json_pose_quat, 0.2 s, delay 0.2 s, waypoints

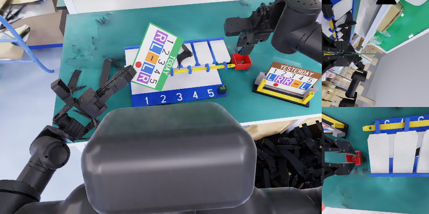R 611 -361 143, 34 -3 -94, 94 2 34, 24. L 426 64 265, 53 -80 27, -79 -35 51, 4. Camera 5 4 775, 50 -4 -87, -7 -100 0
{"right": {"position": [0.611, -0.361, 0.143], "rotation": [0.136, 0.692, 0.701, 0.110], "gripper": 0.024}, "left": {"position": [0.426, 0.064, 0.265], "rotation": [0.557, 0.588, -0.128, 0.572], "gripper": 0.004}}

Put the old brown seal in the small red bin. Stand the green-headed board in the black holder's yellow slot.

{"right": {"position": [0.607, -0.323, 0.178], "rotation": [0.110, 0.724, 0.672, 0.108], "gripper": 0.026}, "left": {"position": [0.432, 0.053, 0.270], "rotation": [0.599, 0.574, -0.078, 0.553], "gripper": 0.000}}
